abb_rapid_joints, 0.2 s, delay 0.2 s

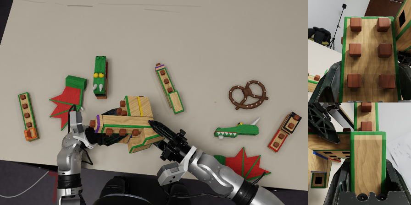R joints -35 -65 45 -36 2 -2 -5, 258 -4 201, 54 84 4, 42 -30 86, 31. L joints -16 15 14 -4 -39 25 -68, 282 64 156, 39 -85 36, -90 -27 34, 63. Camera 99 -30 919, 30 3 -95, 9 -100 0
T_ROB_R: MoveAbsJ [-35.4,-65.0,45.0,-36.1,2.1,-2.2,-4.7], vmax, fine, tool0;
T_ROB_R: g_MoveTo 31.4;
T_ROB_L: MoveAbsJ [-16.0,15.2,13.7,-3.8,-39.3,24.7,-68.2], vmax, fine, tool0;
T_ROB_L: g_MoveTo 63.5;

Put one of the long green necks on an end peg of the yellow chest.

T_ROB_R: MoveAbsJ [-36.1,-64.4,45.4,-34.0,2.3,-0.6,-4.2], vmax, fine, tool0;
T_ROB_R: g_MoveTo 0.0;
T_ROB_L: MoveAbsJ [-16.3,15.0,12.9,-4.1,-40.8,24.5,-70.8], vmax, fine, tool0;
T_ROB_L: g_MoveTo 22.5;
